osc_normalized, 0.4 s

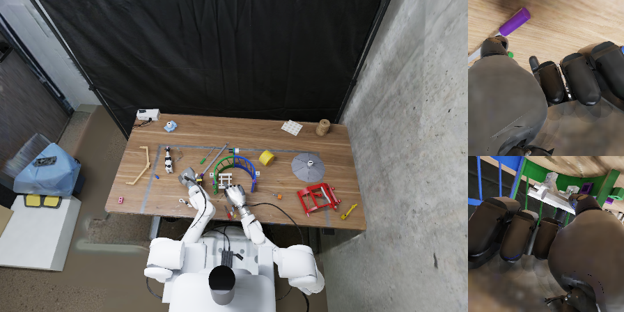R 449 57 71, 67 23 -70, -72 -4 -70, 11, tips -67 -153 227, -66 -171 228, -31 -138 134, -12 -143 127, 7 -146 125. L 517 227 67, 30 -16 -94, 51 86 2, 39, tips -55 147 221, -55 197 222, -18 147 127, 0 153 117, 17 159 112. Camera -125 -11 1378, 51 2 -86, 5 -100 1

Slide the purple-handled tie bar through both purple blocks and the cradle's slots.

[0.034, 0.005, -0.072, 0.000, 0.000, 0.000, 1.00, 0.000, 0.000, 0.000, 0.000, 0.000, 0.000, 0.000, 0.000, 0.000, 0.000, 0.000, 0.000, 0.000, 0.000, 0.000, -0.003, -0.001, -0.010, -0.009, 0.004, 0.002, 0.22, 0.000, 0.000, 0.000, 0.000, 0.000, 0.000, 0.000, 0.000, 0.000, 0.000, 0.000, 0.000, 0.000, 0.000, 0.000]
